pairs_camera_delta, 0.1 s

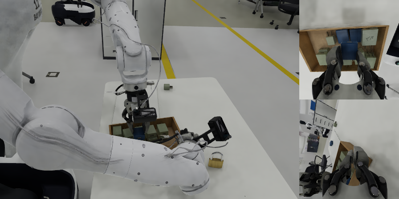R 133 123 789, 18 -18 97, 44 90 8, 0. L -38 105 791, 6 95 30, -98 11 -16, 38. Camera 612, 0 -83 -55

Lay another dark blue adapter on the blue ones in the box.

R: position x=-5 y=+7 z=+3 rotation rx=-0.8 ry=-0.7 rz=+0.7 | L: position x=-1 y=+9 z=-19 rotation rx=-0.5 ry=-0.4 rz=-0.2 grip=-15
